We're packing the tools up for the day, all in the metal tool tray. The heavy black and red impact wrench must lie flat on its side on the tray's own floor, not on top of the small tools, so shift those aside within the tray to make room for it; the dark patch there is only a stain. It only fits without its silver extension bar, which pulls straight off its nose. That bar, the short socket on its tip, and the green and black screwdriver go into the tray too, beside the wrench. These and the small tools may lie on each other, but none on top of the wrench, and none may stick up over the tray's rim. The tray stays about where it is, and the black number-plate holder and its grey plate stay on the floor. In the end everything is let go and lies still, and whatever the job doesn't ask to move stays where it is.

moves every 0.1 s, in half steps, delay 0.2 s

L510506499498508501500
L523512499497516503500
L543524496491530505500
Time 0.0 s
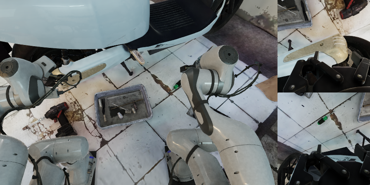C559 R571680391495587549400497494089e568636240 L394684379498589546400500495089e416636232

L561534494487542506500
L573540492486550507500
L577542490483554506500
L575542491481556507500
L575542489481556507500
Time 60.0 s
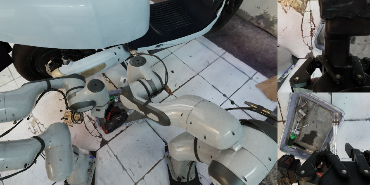C559 R497714359497600497561500421047e571616269 L450734354494600508579500561057e357631290

R508498504
R506498500
R506498498
R506498498
R506498498
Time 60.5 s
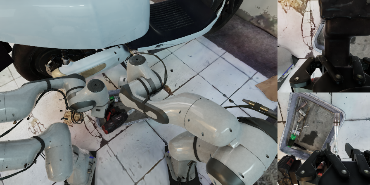C559 R497714360497600497560499420047e570615271 L450734354494600508579500561057e357631290

R506498500
R506498498
R506498498 L501498504
R506500498 L503498503
R505500496 L503496503
R505502496 L503498503
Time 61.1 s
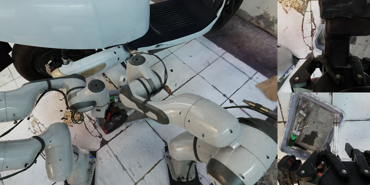C559 R497713361497600498561500421047e570615270 L450735354493599507579501561057e358630290

R503502497 L503498503
R503502497
hold
hold
hold
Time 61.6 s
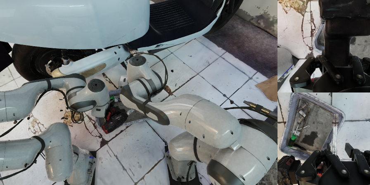C559 R498714360497600498561500420047e570616270 L450734354493599508579501562057e358630290

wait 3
R499514498499498503500
R499530496
R496558493499498503493
R491582492499496504493
R485570493499498504495
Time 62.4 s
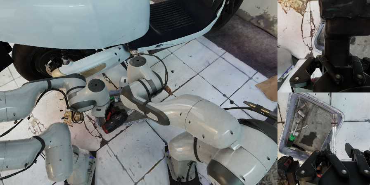C559 R499716360498600497561499421045e570615270 L450734354493599508579501562057e358630290

R481566494498498505500 Le489510506
R477556495498498505500 Le487510506
R476546498498500505500
R476540498498500505500
R478528499498500505500
